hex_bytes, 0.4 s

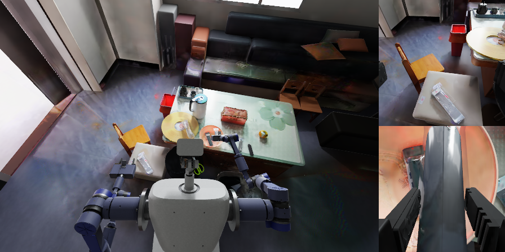R 300 1353 798, -4 83 56, 100 1 5, 33. L -418 1176 489, -1 37 93, 100 4 0, 82. Camera 1504, 2 83 56, 100 -3 0

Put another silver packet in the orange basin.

5C4735BA275A70C8E6AEA800800800800800800006
